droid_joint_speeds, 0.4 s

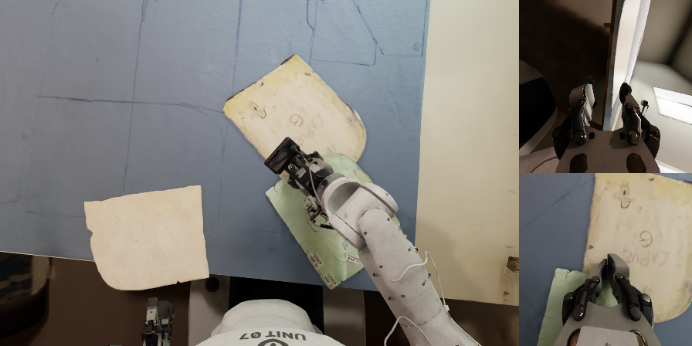R joints -88 -72 63 -110 -79 -17 55, 363 -33 19, 46 50 -73, 75 -66 3, 0. L joints 158 -89 -85 -96 -2 -48 9, 33 270 2, 91 15 -39, 39 6 92, 44. Camera 300 -2 865, 4 4 -100, 0 -100 -4

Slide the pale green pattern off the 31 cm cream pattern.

[-0.02, 0.01, 0.01, -0.02, 0.01, 0.00, 0.00, 1.00, 0.00, 0.00, 0.00, 0.00, 0.00, 0.00, 0.00, 0.62]
